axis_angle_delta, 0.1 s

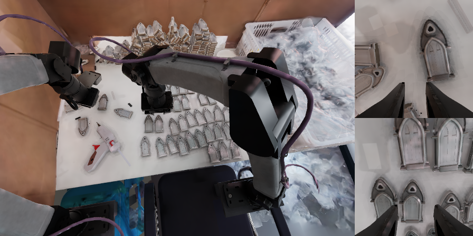R 317 4 59, -1 -1 -100, -4 -100 1, 35. L 394 261 54, 21 8 -97, -34 -93 -15, 21. Camera 72 -1 548, 40 -12 -91, -15 -99 6

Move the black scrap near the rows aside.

right position: 0.1 0.3 -0.5; rotation: 0.27 0.53 -0.80 0.7; gripper: 3.4
left position: -1.0 1.7 1.2; rotation: 0.08 0.35 -0.93 15.4; gripper: 2.1
